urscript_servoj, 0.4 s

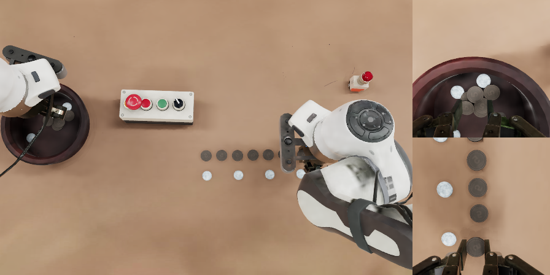R joints 13 8 8 -152 -2 159 -68, 390 -372 34, 0 0 -100, 100 3 0, 28. L joints -33 18 1 -130 5 149 -19, 476 248 67, 6 1 -100, -28 -96 -2, 38. Camera 267 -113 892, 18 -2 -98, 2 -100 2
servoj([0.2273, 0.1335, 0.1333, -2.6562, -0.0409, 2.7717, -1.1815]) # right
rq_move(175) # right
servoj([-0.5783, 0.3085, 0.0116, -2.2646, 0.0923, 2.5922, -0.3368]) # left
rq_move(146) # left

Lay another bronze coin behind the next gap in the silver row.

servoj([0.2271, 0.1867, 0.1278, -2.6375, -0.0550, 2.8092, -1.1762]) # right
rq_move(254) # right
servoj([-0.5878, 0.3674, 0.0256, -2.2526, 0.1390, 2.6479, -0.3463]) # left
rq_move(145) # left
